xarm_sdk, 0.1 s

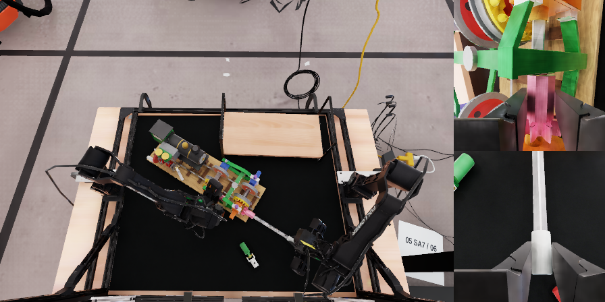R -187 -210 62, 34 55 -76, 85 -52 1, 15. L -38 45 60, 46 -57 -69, -60 37 -71, 20. Camera -297 6 1043, 41 1 -91, 1 -100 -1
right.set_servo_cartesian([-186.6, -209.5, 61.7, 179.3, -40.3, 58.9])
right.set_gripper_position(157)
left.set_servo_cartesian([-38.2, 45.1, 60.0, -134.2, -9.9, -131.7])
left.set_gripper_position(210)

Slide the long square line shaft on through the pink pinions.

right.set_gripper_position(0)
left.set_servo_cartesian([-34.7, 42.9, 60.2, -134.1, -10.0, -131.7])
left.set_gripper_position(72)
